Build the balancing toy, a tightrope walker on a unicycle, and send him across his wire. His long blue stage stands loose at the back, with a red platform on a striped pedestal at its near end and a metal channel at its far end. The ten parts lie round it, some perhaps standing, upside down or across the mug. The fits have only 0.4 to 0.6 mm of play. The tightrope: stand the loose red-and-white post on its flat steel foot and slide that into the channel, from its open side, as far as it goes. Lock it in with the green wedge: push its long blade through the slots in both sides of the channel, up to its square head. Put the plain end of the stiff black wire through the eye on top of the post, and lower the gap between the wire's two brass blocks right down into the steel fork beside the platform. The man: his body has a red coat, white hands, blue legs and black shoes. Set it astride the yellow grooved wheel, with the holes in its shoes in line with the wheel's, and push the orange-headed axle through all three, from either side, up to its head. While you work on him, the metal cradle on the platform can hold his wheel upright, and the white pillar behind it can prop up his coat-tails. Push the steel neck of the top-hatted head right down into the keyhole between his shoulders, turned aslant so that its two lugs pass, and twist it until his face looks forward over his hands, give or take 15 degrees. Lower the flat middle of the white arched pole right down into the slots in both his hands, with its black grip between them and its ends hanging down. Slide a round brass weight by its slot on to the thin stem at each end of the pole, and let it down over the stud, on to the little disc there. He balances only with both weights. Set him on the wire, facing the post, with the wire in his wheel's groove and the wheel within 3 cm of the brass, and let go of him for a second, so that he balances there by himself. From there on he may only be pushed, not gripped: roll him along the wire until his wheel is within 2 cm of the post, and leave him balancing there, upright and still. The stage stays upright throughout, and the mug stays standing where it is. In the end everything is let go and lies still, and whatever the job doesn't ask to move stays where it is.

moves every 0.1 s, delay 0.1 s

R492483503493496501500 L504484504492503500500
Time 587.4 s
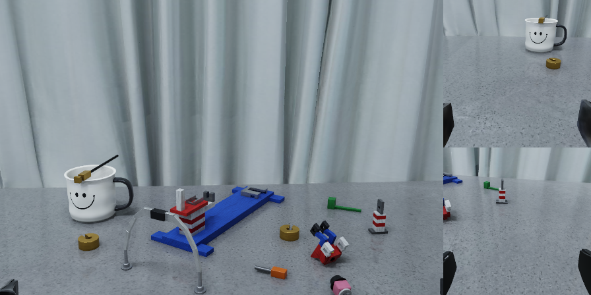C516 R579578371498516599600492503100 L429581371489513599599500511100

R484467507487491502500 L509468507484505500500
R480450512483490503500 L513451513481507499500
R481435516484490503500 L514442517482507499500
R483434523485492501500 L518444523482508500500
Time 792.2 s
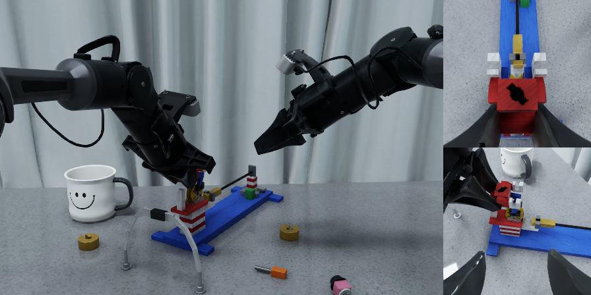C516 R518549427426559531538499593049 L487572431527576558585509448024

hold
hold
hold
hold
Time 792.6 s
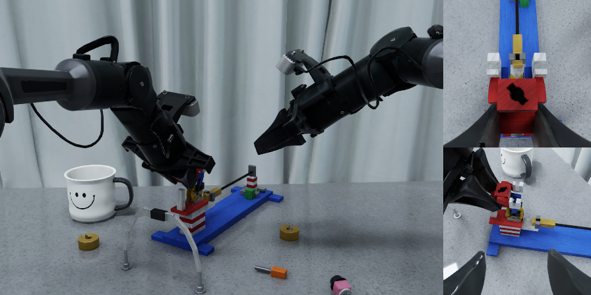C516 R518549427426559531538499593049 L487572431528576558585509448024

L501502498497500499490
L502503497495501497490
L501503498495501497490
L501502499496500497490
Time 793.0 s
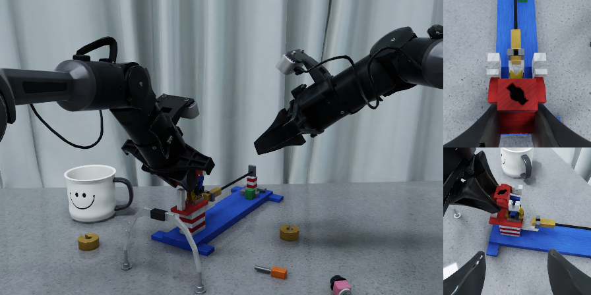C516 R518549427426559531538499593049 L487573431529578555585505448024

L501502500
L501503500498500500490
L501503500
L502504500499500501490
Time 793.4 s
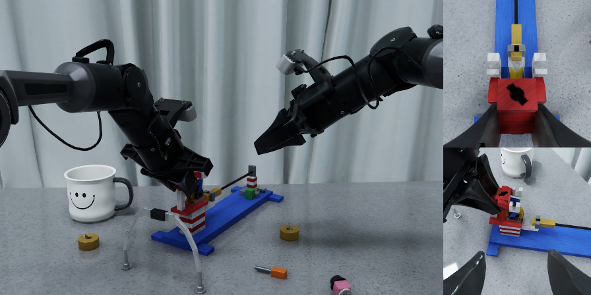C516 R518549427426559531538499593049 L486575431530580553585503448024

L501502500
L501502500
L501502499
L501502499
L501502499
L501502499
L501502499
L501502499
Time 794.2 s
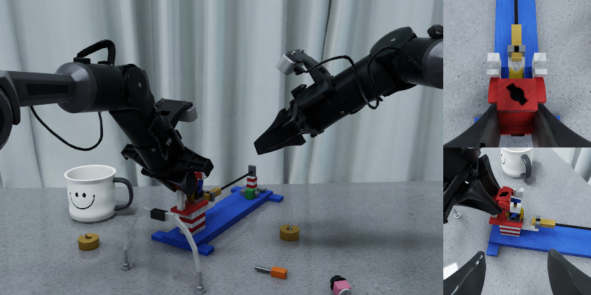C516 R518549427426559531538499593049 L486575431529580553585503448024

hold
hold
hold
hold
L500500500500500500514
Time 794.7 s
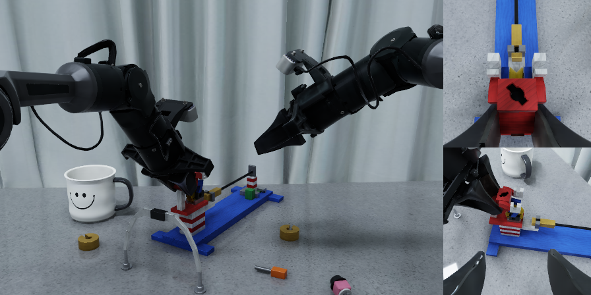C516 R518549427426559531538499593049 L486575431529580553585503448024

L500500500500500500508
hold
L500496500
L500494500
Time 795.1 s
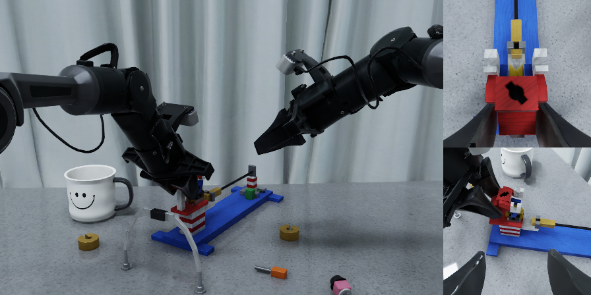C516 R518549427426559531538499593049 L486577431529581552585503448032

L500494500
L499495500
L500495500
L500495500
L500497500
hold
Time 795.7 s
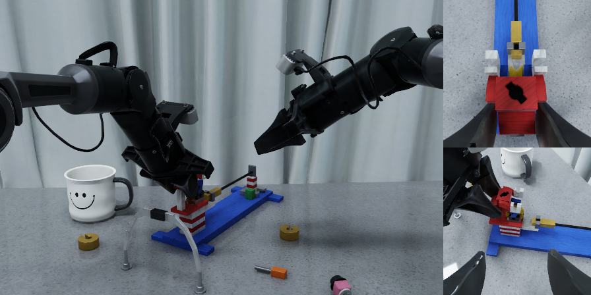C516 R518549427426559531538499593049 L486576431529580552585503448032

hold
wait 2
R504514495498502495500 L496493494499500500500
R509528490496504490500 L492487488
R512535488494505488500 L490485484497500501500
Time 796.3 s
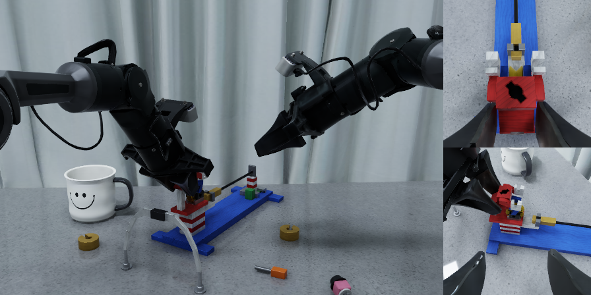C516 R518551426427562530538499593049 L486574430529580553585503448032

R515536487495506487495 L486480485499499500500
R517535486496506486495 L483475487500498499500
R518535485497505485500 L482470489502497498500
R519535483497504485500 L476472489504495497500
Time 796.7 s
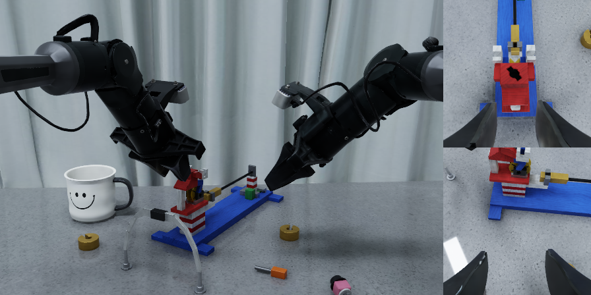C516 R522563421439574528542500591045 L483566425529579554586503448032

R519535481497504485500 L470475489506494495500
R520536479498503485500 L466478489506492494500
R515525487499502490500 L477489495504494495500
R509522482498500493500 L478491494505495496500
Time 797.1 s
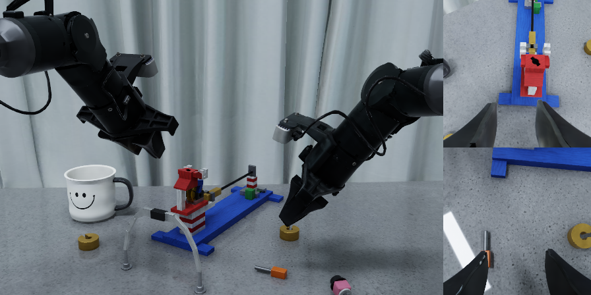C516 R527573414451583526544498590045 L474555421529573562589503455032

R503522475496498495500 L475492490505494496500
R502526468494497495500 L469490487506493496500
R502520477495497496500 L478493493504494497500
R504513489498499497500 L478496491505494497500
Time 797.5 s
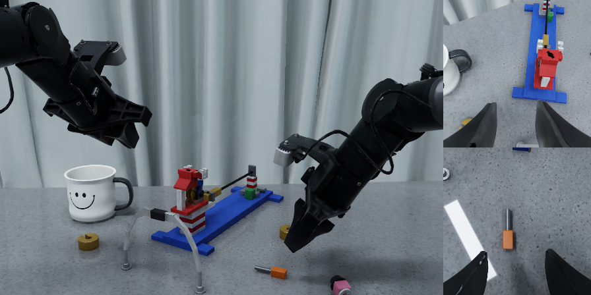C516 R527579405454586520542501591045 L465550416527568569592502461032

R504507497 L475499487505493497500
R504506499 L469498483505492496500
R504506500 L478499491504494497500
R505506500 L480504489503494498500
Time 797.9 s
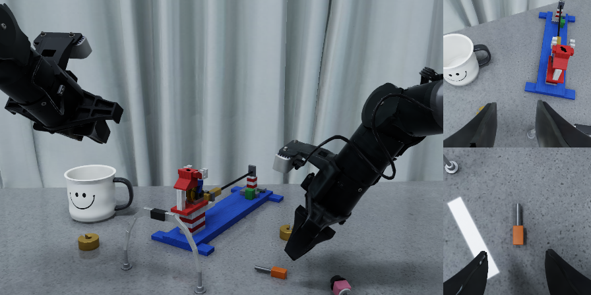C516 R527580403454587519541502591045 L456546409523562575595502469032

R504505500 L478510485502493498500
R503503500 L474512482501492498500
R502502500 L479510489500493499500
L484512492500494499500
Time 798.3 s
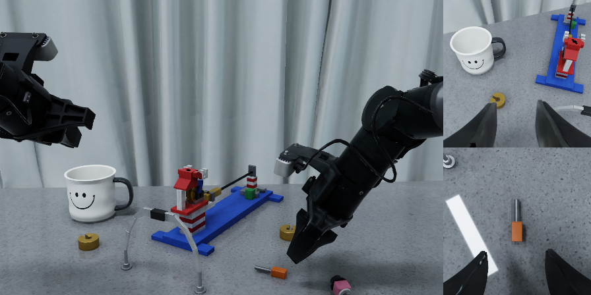C516 R528581403455588519541501591045 L449546401518557580597503476032

L487515494498495499500
L487517495498495499500
L489515498498495499500
L491515501497496499500
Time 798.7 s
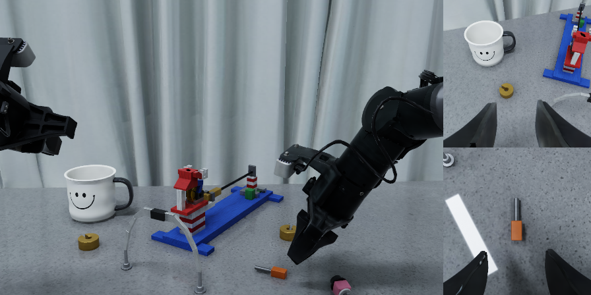C516 R528582403456588519541501591045 L445547395514556582598503481032

L493513503497497499500
L492513505497497500500
L493514504497497499500
L494514504497497499500
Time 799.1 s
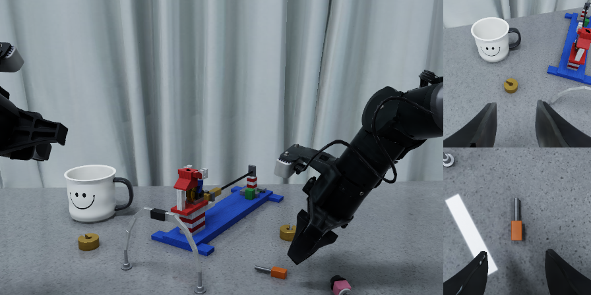C516 R528581403456588519541501591045 L443547392512555583599503484032

L494514504496497499500
L496513507496498499500
L497513510496499499500
L498513511496499499500
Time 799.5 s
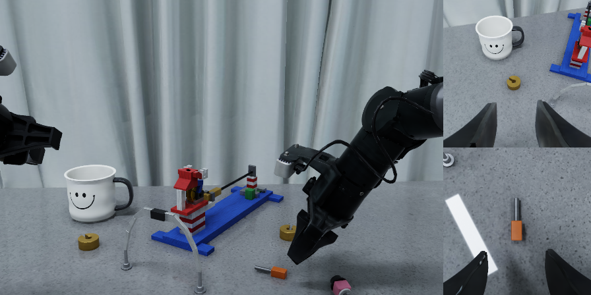C516 R528581403456588519541501591045 L442548390511554583599503485032

L499513511496499499500
L499512511496499499500
L499511511496499499500
L499510511496499500500
